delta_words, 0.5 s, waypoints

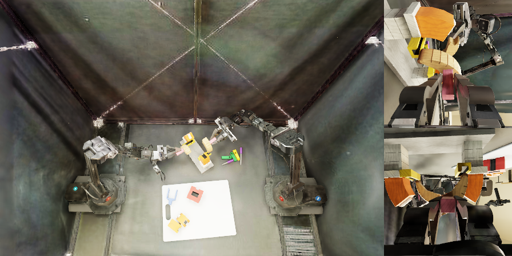R 109 1123 469, -76 35 -55, 57 -5 -82, 16. L -67 1127 417, 100 4 7, 4 -100 -6, 16. Camera 1247, 0 90 44, 100 0 0

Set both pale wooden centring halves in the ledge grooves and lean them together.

R left 5 down 12 near 6 tipaway 0 close 16 L right 9 down 6 away 8 tipaway 1 close 16
